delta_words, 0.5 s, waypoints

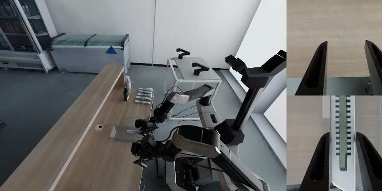R -21 805 574, -60 77 21, 14 -16 98, 22. L -42 728 340, -70 70 12, 17 0 99, 33. Camera 864, 0 62 78, 100 0 0

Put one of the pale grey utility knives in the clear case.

R right 2 down 20 away 4 tipaway 1 tipright 1 open 15 L open 1
